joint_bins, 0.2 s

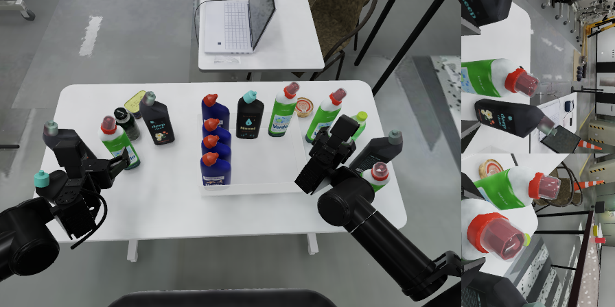R joints -21 -38 41 -96 -67 3 -74, 558 -340 175, 70 -57 -42, -63 -77 0, 65. L joints -23 71 -58 -118 75 -3 47, 507 295 203, 90 3 -43, 3 -100 1, 97. Camera 146 -7 851, 47 -3 -88, -2 -100 2

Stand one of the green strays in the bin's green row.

128 128 128 128 128 128 128 59 128 128 128 128 128 128 128 230
